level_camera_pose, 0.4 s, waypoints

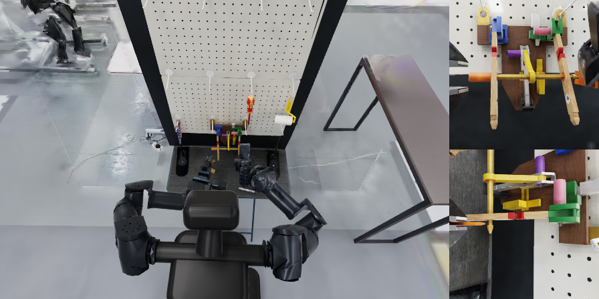R 94 1108 687, -1 59 81, 100 2 0, 4. L -73 1111 690, 23 0 97, -2 100 1, 23. Camera 1369, 0 83 55, 100 -1 0
R524777422499559581600502500004 L482778422523500597498600501023

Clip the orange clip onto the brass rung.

R523777423499559581600502501000 L482778422523500597498600501022
